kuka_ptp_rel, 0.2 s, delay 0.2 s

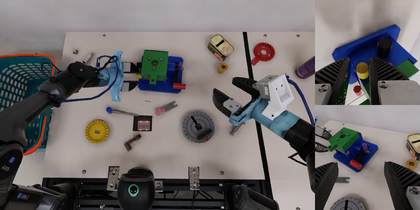R joints -27 65 -33 76 57 -95, 309 -217 193, 70 55 -44, 52 -83 -20, 68. L joints -17 106 -63 -55 29 -48, 405 65 61, 38 -52 -77, 86 -11 49, 26. Camera 109 -27 685, 29 1 -96, 1 -100 -1

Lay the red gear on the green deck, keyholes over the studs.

R: GRIP(68.6)
L: PTP_REL {A1 0.10, A2 -0.01, A3 -0.02, A4 0.00, A5 0.06, A6 0.11}
L: GRIP(25.2)
